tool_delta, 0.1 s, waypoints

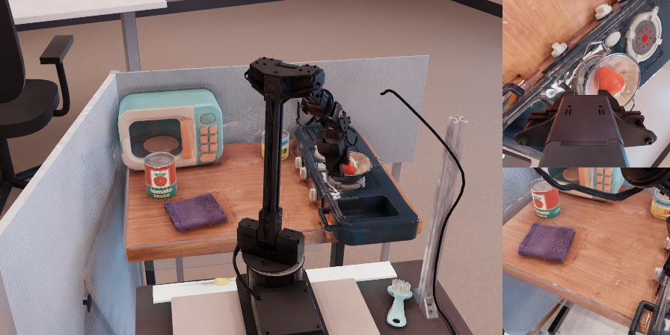R 177 598 1048, 20 90 38, 40 -43 81, 27. Camera 696, 0 50 87, 100 0 0

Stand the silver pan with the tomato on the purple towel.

R499502512499500500499
